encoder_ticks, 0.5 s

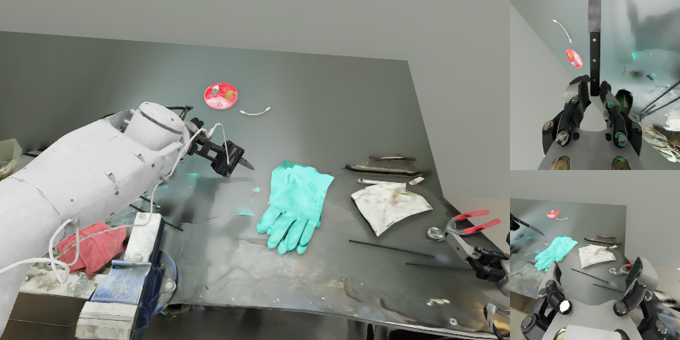R joints -81 -44 120 -130 -25 2 63, 459 -347 241, 92 26 -28, 26 -96 -5, 120. L joints 128 81 -109 -75 35 -27 -1, 642 198 160, 60 -4 -80, -71 43 -55, 17. Camera 237 15 738, 50 6 -86, 11 -99 0
1123,1553,3415,573,1762,2076,2769,120,3509,2964,806,1196,2450,1743,2031,17

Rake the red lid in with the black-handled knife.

1123,1553,3415,573,1762,2076,2769,120,3567,2993,840,1257,2508,1849,1964,0
